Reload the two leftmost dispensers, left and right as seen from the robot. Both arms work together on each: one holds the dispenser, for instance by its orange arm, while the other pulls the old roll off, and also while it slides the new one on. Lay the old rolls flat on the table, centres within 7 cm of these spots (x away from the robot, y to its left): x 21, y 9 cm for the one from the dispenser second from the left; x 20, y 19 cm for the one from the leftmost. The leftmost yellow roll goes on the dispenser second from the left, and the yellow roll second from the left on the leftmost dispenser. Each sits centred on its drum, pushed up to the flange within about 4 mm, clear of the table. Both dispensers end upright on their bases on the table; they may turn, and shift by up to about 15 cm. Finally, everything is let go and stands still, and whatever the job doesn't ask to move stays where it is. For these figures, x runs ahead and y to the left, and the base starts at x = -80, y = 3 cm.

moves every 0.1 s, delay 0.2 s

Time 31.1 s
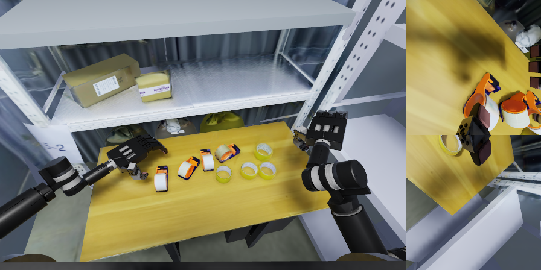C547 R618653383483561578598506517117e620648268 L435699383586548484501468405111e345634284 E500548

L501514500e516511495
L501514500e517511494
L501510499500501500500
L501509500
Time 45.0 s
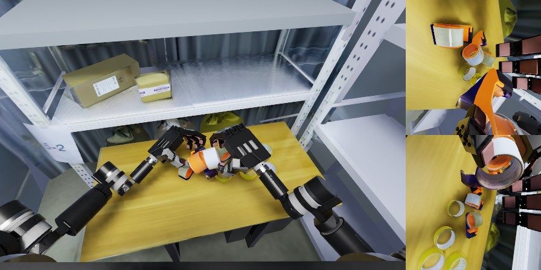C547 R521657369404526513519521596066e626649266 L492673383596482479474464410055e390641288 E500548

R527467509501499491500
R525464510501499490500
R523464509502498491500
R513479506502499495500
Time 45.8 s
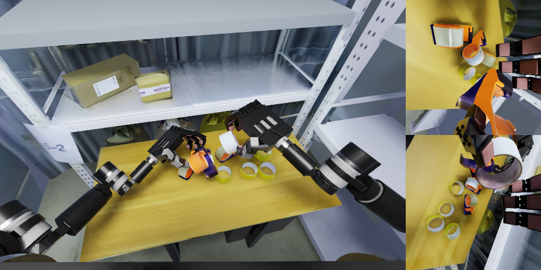C547 R535637374410542511519516597066e649629290 L492673383596482479474464410055e389642288 E500548

L482486502
L464473504
L457470505
L457470505
L457469505
L458469505
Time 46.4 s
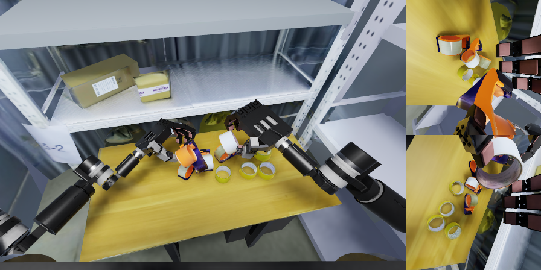C547 R535637374410542511519516597066e649629290 L478662384596481479474464411055e373641287 E500548

L458469505
L458469506
L458469506
L457469506
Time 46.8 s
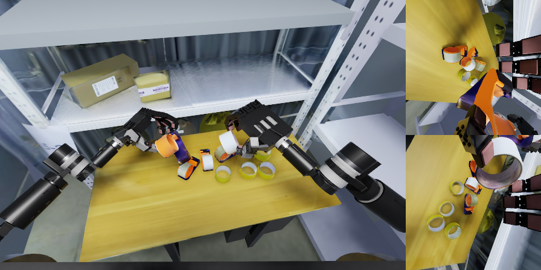C547 R535637374410542511519516597066e649629290 L460648387596481479474464411055e354636287 E500549

L457469506
L458469505
L458469505
L457468506
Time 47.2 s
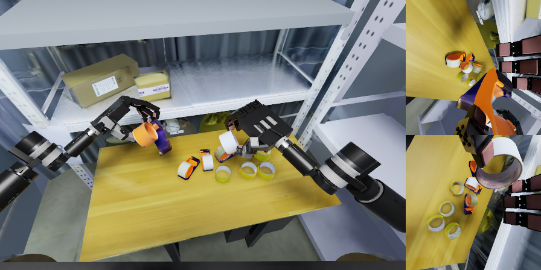C547 R535637374410542511519516597066e649629291 L440633389596481479473464411055e336625288 E500549

L475482504
L494496502
hold
hold
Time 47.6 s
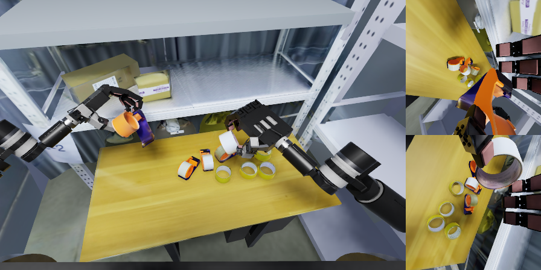C547 R535637374410542511519516597066e648629291 L429625391596482479474464410055e328618287 E500549

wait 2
R499500501e500500501
R497500503501499500500e498501501
R494500507504499500500e494503500
R490500510506500499500e489506501
R486501512507499498500e484507501
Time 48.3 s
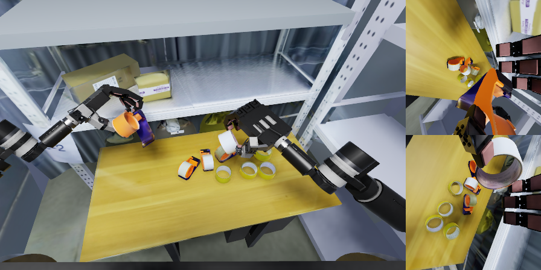C547 R534637375410541511518514597066e647629291 L429625391596482479474464410054e328618288 E500549

R482502513508498498500e481509501
R479505512509498497500e478510500
R475507510511497495500e475510500
R471510508511496494500e473511499
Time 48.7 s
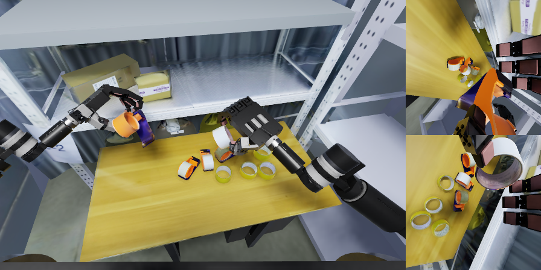C547 R528637380411543515517501599066e641632291 L429625391596482479474464410054e328618288 E500548

R468514505511495492500e470511498
R465518501511493491500e469511496
R462523497511492489500e467511495
R460528492511492488500e465510493
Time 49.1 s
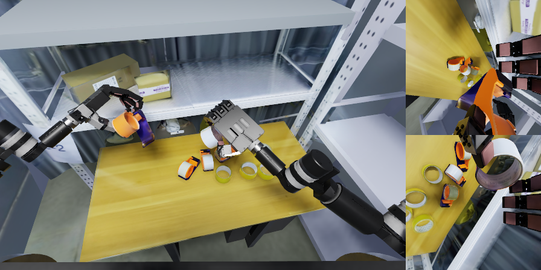C547 R516642384415549517509483598066e629637290 L429625391596482479474464410054e328618288 E500548

R458532487510491487500e465510492
R458537482509490485500e466507493
R458540478507488485500e466506492
R460542475509488482500e465506489
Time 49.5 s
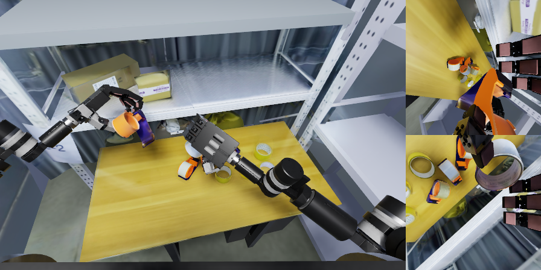C547 R499655380424563515491467594066e614641287 L429625391596482479474464410054e328618288 E500548

R463545471507488483500e466505487
R466545468505488483500e467504487
R470545468504489483500e468502487
R474543468505488483500e470501487
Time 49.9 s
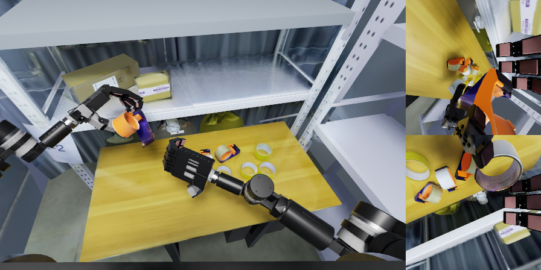C547 R482673369440579510465463586066e600643283 L429625391596482479474464410054e328618288 E500548

R480540468503489484500e473500487
R484536471502490485500e476500488
R487531474502491486500e479499490
R491526477502493489500e483499491
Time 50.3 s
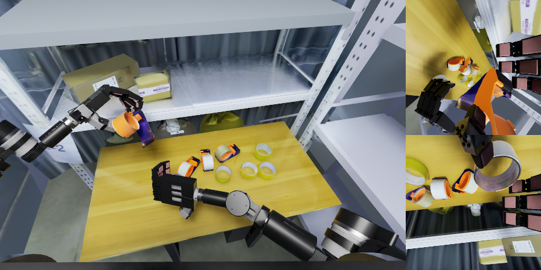C547 R473692355461592507442470576066e588644277 L429625391596482479474464410054e328618288 E500548

R494521481502494491500e487499492
R497515487501496493500e490499494
R498508493500498496500e494499497
R499503497e498500499
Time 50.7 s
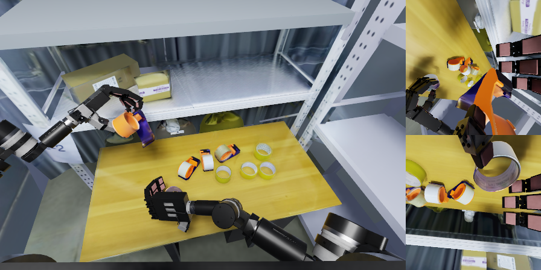C547 R469703346476597506430479568066e581644274 L429625391596482479474464410054e328618288 E500548

hold
hold
hold
hold
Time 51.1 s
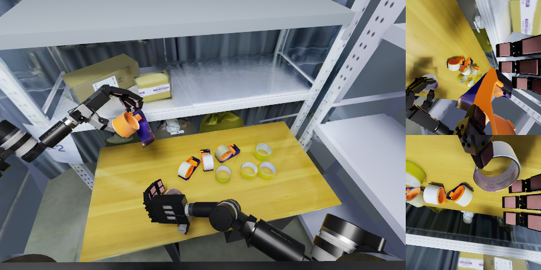C547 R469703345478597505430480568066e580643273 L429625391596482479474464410054e328618288 E500548

R500506500
R500512500
R500514500
R500514500e491498494
R500510500e490499492
R499510498
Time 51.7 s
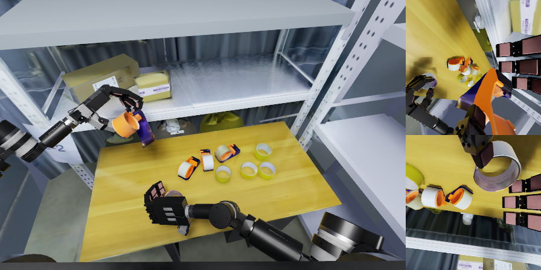C547 R469708346478597506429480568066e579643274 L429625391596482479474464410054e328618288 E500548

R500511500
R500508500
R500505500
R501503500500500500518
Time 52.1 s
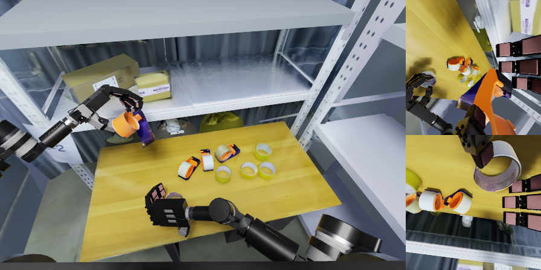C547 R469712345478597505429480568066e576642273 L429625391596482479474464410054e328618288 E500548

R501501500500500500518
R502499499500500500517e500502494
R504498499500500500511e502503493
R505487499
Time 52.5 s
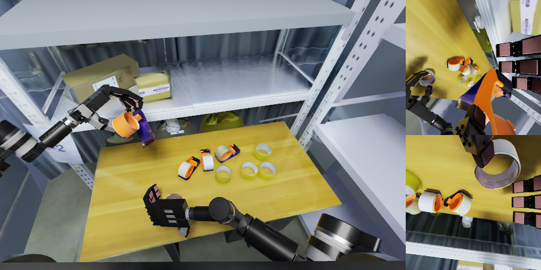C547 R469713345478597506429480568092e576642272 L429625391596482479474464410054e328618288 E500548

R504477500
R502465501
R501456501
R500456501
